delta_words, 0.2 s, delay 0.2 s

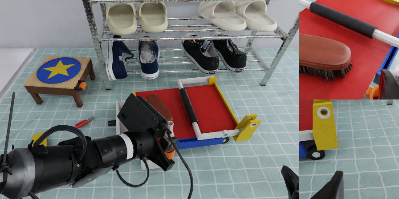R 346 409 168, 1 38 93, 100 2 -2, 100. L 41 395 254, 67 52 53, 61 2 -80, 24. Camera 538, -1 72 69, 100 1 0

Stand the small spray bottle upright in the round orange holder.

R right 0 L right 3 down 1 away 2 tipright 1 close 24
